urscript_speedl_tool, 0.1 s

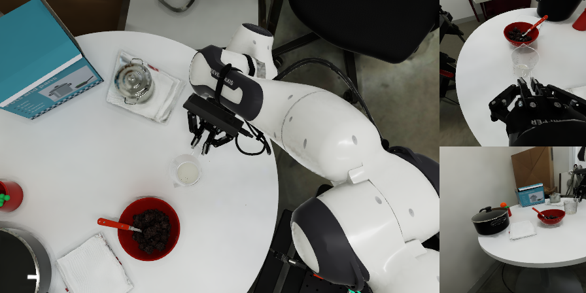R -52 1035 174, -38 71 -60, -85 -1 53, 22. Camera 1106, 0 99 17, 100 0 0

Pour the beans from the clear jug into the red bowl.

speedl(in_tool([0.000, 0.000, 0.000, 0.00, 0.00, 0.00]), a=5)
rq_move(254)
